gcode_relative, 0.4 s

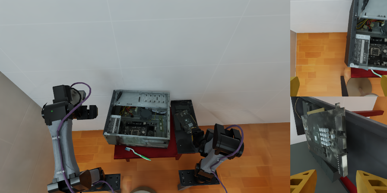R 267 -306 88, 75 15 -65, -64 -12 -76, 40. L 274 308 428, 48 -2 -88, -1 -100 2, 93. Camera -118 16 1108, 57 -1 -82, -5 -100 -2

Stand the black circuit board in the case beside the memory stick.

T1 G91 G1 X12.0 Y-1.2 Z-12.2 A-0.3 B-0.2 C-0.2 S41.3
T2 G91 G1 X0.0 Y0.0 Z0.0 A0.0 B0.0 C0.0 S93.0
